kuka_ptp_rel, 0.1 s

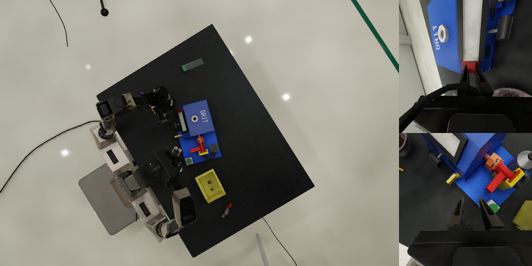R joints 71 102 -60 -6 -51 13, 262 10 100, 56 30 -77, 46 -89 -1, 37. L joints -6 83 -47 -10 -32 101, 381 213 99, 45 -57 -69, -72 22 -66, 16. Camera 382 -31 1459, 3 5 -100, 85 -52 0

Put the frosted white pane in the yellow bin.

R: GRIP(28.0)
L: PTP_REL {A1 1.19, A2 0.30, A3 -0.56, A4 0.65, A5 -1.04, A6 0.72}
L: GRIP(0.0)
